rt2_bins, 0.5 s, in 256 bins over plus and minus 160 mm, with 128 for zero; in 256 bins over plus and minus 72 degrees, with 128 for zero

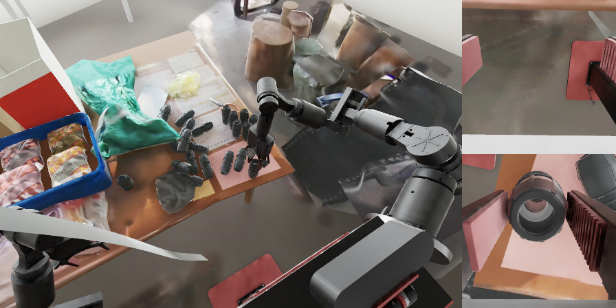R 418 -183 107, 1 1 -100, 98 21 1, 45. L 364 469 168, -1 -1 -100, 1 -100 1, 86. Camera 27 175 1036, 44 -27 -85, -50 -87 2

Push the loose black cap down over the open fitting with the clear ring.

0 128 128 117 128 128 128 76 128 128 128 128 128 128 0
